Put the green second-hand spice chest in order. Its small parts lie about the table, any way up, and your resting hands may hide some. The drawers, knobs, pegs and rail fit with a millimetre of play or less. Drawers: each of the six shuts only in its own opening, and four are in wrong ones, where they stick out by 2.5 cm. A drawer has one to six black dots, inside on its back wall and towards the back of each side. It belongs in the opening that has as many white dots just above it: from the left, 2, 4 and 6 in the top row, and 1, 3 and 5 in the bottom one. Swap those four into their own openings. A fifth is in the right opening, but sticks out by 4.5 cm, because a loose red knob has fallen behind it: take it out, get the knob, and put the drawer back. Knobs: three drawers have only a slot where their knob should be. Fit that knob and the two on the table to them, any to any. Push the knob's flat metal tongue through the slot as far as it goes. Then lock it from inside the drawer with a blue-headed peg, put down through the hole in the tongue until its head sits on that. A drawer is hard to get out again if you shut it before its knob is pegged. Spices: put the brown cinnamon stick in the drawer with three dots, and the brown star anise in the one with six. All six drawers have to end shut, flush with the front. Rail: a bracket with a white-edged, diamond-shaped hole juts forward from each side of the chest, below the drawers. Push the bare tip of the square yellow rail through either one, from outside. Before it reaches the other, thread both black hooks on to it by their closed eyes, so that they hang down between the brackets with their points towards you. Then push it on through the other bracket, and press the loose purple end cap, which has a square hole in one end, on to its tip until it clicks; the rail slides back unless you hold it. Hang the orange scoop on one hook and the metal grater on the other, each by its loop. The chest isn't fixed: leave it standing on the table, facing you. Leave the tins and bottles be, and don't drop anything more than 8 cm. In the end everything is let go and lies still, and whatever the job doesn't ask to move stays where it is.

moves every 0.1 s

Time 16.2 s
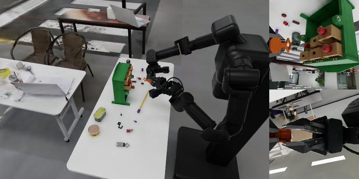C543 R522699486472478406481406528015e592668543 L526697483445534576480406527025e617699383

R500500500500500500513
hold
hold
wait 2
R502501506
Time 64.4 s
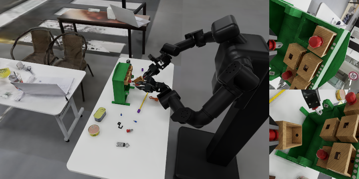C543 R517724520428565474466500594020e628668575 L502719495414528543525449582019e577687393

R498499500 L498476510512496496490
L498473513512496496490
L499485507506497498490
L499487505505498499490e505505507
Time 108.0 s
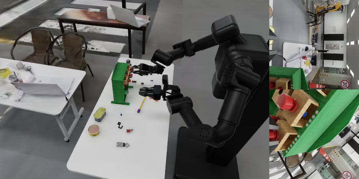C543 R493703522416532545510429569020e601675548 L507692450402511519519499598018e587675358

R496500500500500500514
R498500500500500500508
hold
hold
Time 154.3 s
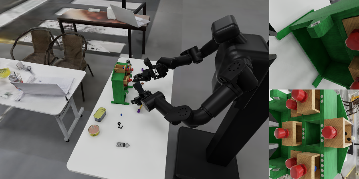C543 R498716508412547511513500599033e619689547 L496746479449569552570498572033e567675385

R520525525500500497507 L490503481497491497500
R514523526500500497500 L490503482498491497500
R510525528500500497500 L489503481498491497500
R508525529500500497500 L490504480498491497500
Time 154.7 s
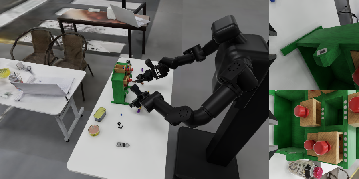C543 R502725518414550510512500599037e625688552 L492747472446573542560497580033e567674384

R506517519 L493502487499494498500
R505517520500500498500 L494502487498494498500
R504520523 L492503484498492498500
R506526532500500497500 L490503482498491497500
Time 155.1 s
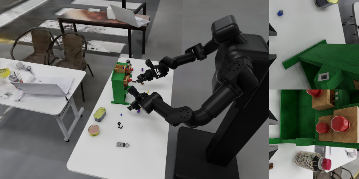C543 R504733527415552509511501599037e628688556 L489749465445576535551498586033e567674384

R505518520 L494502489499495498500
R504516520500501498500 L493501490499495498500
R503520522500500498500 L491502485498492498500
R505525529501500497500 L490502483498491498500e502504504
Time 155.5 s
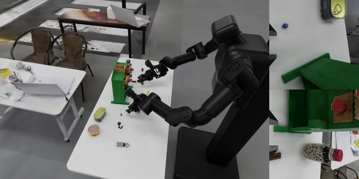C543 R505741536417555509511500599037e630687558 L486750460444578527542498591033e567675385

R504516520 L493501490499494498500
R503513516500500498500 L495502491499495498500
R502512514 L495501491499496499500
R501512516e502502498 L495501491499496499500
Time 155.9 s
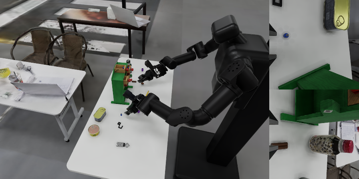C543 R506746542418556509511500599037e630686559 L484751456444580522536499593033e567675386

R500508512e501502497 L496501493499496499500
R502508508499501499500 L496501495499497499500
R502507505 L497500496
R501506505500500499500 L497499496500498499500
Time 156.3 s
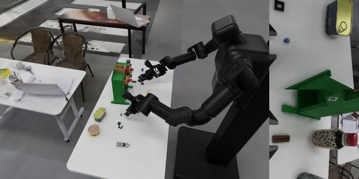C543 R507749546418557510512500599037e631686558 L483751454445581519532499595033e567675386

R501506505 L497499496
R500505505 L496500496499498500500
R500504505 L497500497499498500500
R500503502 L498499498
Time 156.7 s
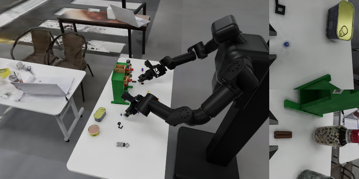C543 R507751548419557510512500599037e630686558 L482752452445582517530500595033e567675387

L499499499
hold
R500500498
R500500498
hold
R489505499499499499500 L492502502500498500500
R481510501 L487504503500497500500
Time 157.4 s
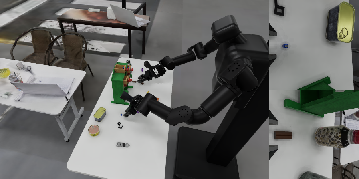C543 R505753548419558508511500599037e628687557 L481752452445582516528500596033e566675389

R480508502 L488503505
R486504501 L488504504500498500500
R491503501 L487505504500497500500
R493502501 L488504504500497501500
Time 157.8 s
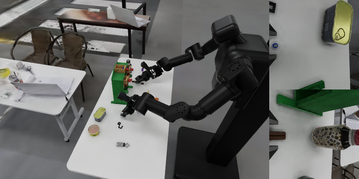C543 R500755549419558508511500599037e623687554 L477754454445582514525500597033e564675394

R496502501 L492503503
R496501500 L494503502
R497501501 L493503502
R496501500 L493502502
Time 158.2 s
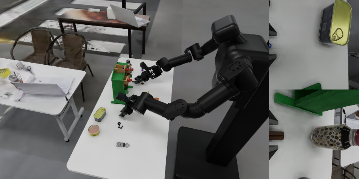C543 R498756549419558509511500599037e621687553 L473756455444582514523500597033e563674398

R497501501 L495501502
R498501500 L495501502
R498501501 L495502502
L496502501
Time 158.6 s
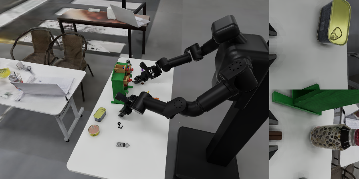C543 R497756549419558509511500599037e620686552 L472756455444582514523500597033e562674401

L497501501
R501501500500500500463 L498500501500500500467
R501501500500500500463 L499499501500500500467
R501501500500500499475 L499500501500500500478
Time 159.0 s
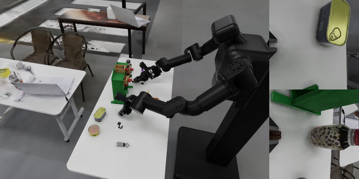C543 R497755549419558509511500599016e620686552 L471756455444582513523500597009e562673402

R501501500500500499485 L500500501500500500491
R501501500500500500485 L500500501500500500491
R501501500500500500485 L500500500500500500491
hold
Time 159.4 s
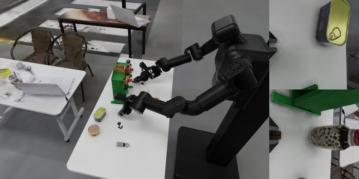C543 R497755549419558509511500599016e620686552 L471756455444582513523500597009e562673402

hold
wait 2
R501490500 L500489500
R501479500 L500478500
R504476499 L512478507500505499491
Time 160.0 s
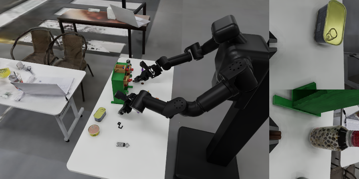C543 R499752548420559508511500599016e622686554 L472752456445582513524500597009e562673399

R509478497500500501490 L525485513499510498491
R514484494 L533490516498511496491
R508489497 L520495510499507498491
R506489497500500500490 L520498511499507498491
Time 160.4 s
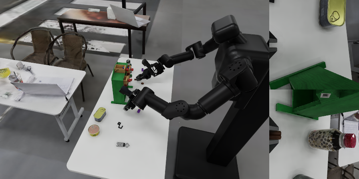C543 R503747547420559508510500599016e626685558 L481748461449584518535501594009e562672394

R509486496 L528501512498509497491
R510481494500500500490 L535501516498511496491
R507488496 L523501510499507498491
R504486495 L523501510499507498491
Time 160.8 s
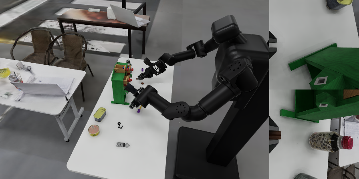C543 R507743544421561508510500599016e630684561 L492748466455587522547501588009e563673392

R505483494500501500490 L529502512498508497491
R506480492 L535503517498510496491
R503485495 L523502511499507497491
R502486495499500500490 L523502511499507498491
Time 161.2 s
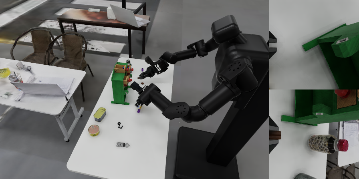C543 R510738541422562508511500599016e632684562 L503749471462589525556501583009e564674392

R503482493 L529503514499509497491e505507503
R502477492 L536504517498511496491e505508505
R500484495 L524502512499507497491
R500485495500500500490 L523501512499507498491
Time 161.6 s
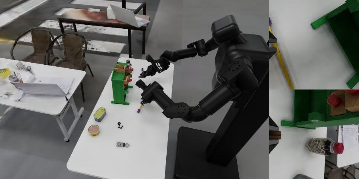C543 R512733538423563508511500599016e632683563 L514750476468591527566500575009e565676393

R501482493 L529503513499509497491
R499476491500500501490e498502497 L536504517499511496491
R498482494e498502497 L524503512499507497491
R497483492499501501490 L524503512499507497491
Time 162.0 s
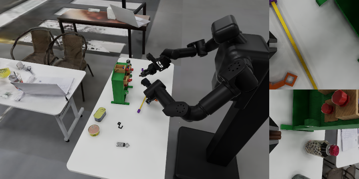C543 R513728536424564509511499599016e632683563 L525751481476593529574498567009e565677395

R498482491 L529503514498509497491
R495476489499500500490 L535504517498511496491
R495482493 L523502512499508498491
R494477491 L509500505496525506491
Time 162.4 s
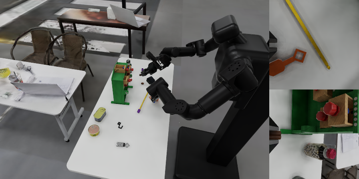C543 R513722532425566508511500599016e629683562 L535753486483594530584498554009e564676399

R495472487500501500490 L500499501492544514491
R491465483 L497496499490552518491
R488464483499500501490 L498498497489553518492
R488466484 L499500496489553518492
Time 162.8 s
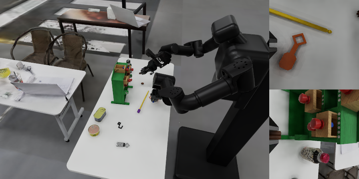C543 R511712526427568509511499599016e623683559 L535752487483594531596522484009e555661401

R487466484499500500490 L498500496489553518492e482458508
R486467484 L498500495489553517492e486461509
R483466485499501500490 L499500495489552517492
R482468486 L498500495489552518492
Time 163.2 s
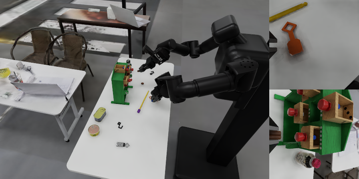C543 R508703520429570508511499599016e615682555 L535752487483594531558535427009e549647404

R481468486499500501490 L497500496489552518492
R480469486499500500490 L495500495489552517492
R479470486e470486484 L495500495489551517492e499480517
R477471486499501500490 L494499496489551518492e500487515
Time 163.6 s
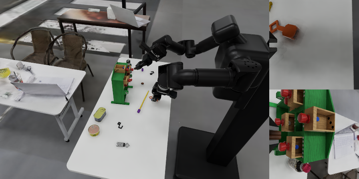C543 R501692514430571508511500599016e603676549 L535752486483594530472525407009e547634414

R476473487 L497501497490550517492
R474474489499501499490 L497499500490551517492
R473476489e472470495 L497499499489551517492e504488521
R471478491500500500490e474467497 L496505498493530510492e501505504
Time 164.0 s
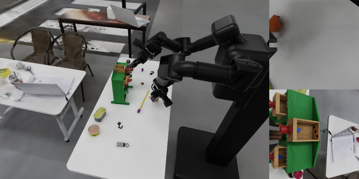C543 R492685509432573507511501599016e593668544 L535752486482594529415500447009e548629423

R469480495501500500490 L498512500499507502492
R480485498 L501510500
R482489498 L501506500
R480494500500501499490e488477499 L500504501e499516487
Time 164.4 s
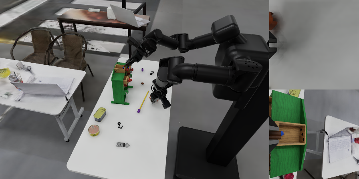C543 R483682508433574507511500599016e587660543 L534755486482594529413499450009e548633422

R479494500e487474498 L500505501e499519484
R486491501 L501503501
R489494502 L501501502
R489497500 L500501500
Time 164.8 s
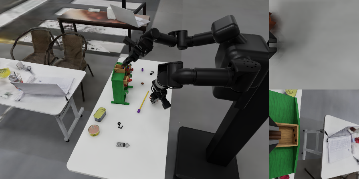C543 R478682508434574508512499599016e583654542 L535756486483594529414500450009e548637418

R489496501 Le500511490
R490495500499500500490e495485501 Le500512488
R490495500e495484501 L501501500
R490495504 L500501500
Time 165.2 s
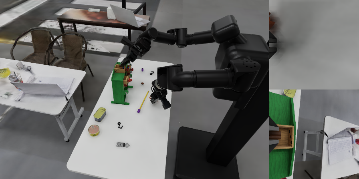C543 R475682508434575507511500599016e582650541 L535757486483594529414500450009e548640416

R490495503
R492496501
R495495499 L499501499500500500516e501510491
R497496499 L499501500500499500516e501509492
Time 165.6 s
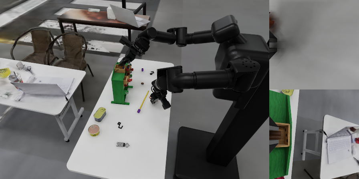C543 R473682509434575508511500599016e581648540 L534757486483594529413499450011e548641415

R498496499 L501501500500499500513
R498496500 L500500500
R498496500
R499497500
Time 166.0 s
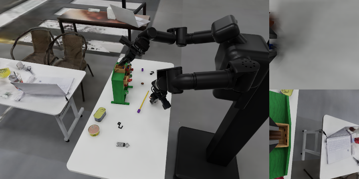C543 R473681509434575508512500599016e581648540 L535757486483594529414500450023e548642414

R499498500
Re499495502
hold
hold
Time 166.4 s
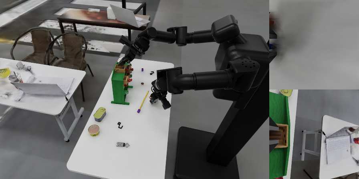C543 R473681509434574508512500599016e581647541 L534757486482594529414500449023e548642414

hold
hold
hold
R499505500
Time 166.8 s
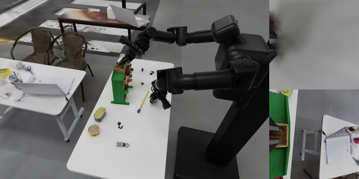C543 R473681509434575507512500599016e581647541 L534757486482594529414500449023e548642414

R497508500500501499490
R497507501
R497505499
R497505499
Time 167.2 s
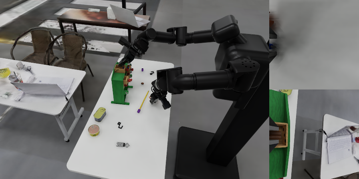C543 R472683509434575508513500599016e580646540 L534757486482594529414500449023e548642414

R497507500
R498505500e499494502
R499504500e499493503
R498502503
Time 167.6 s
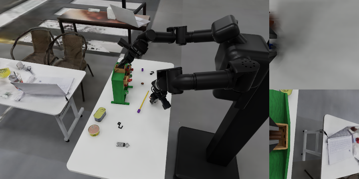C543 R471685509435575508512500599016e580645540 L534757486482594529414499449023e548642414

R498503502
R498504501
R498502500500501500514
R499500499500500500507
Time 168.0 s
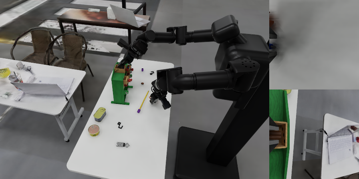C543 R470686509435575508513500599020e580645540 L534757486482594529414499449023e548642414

R500500499500500500505
hold
hold
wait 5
R503493500 L500488500
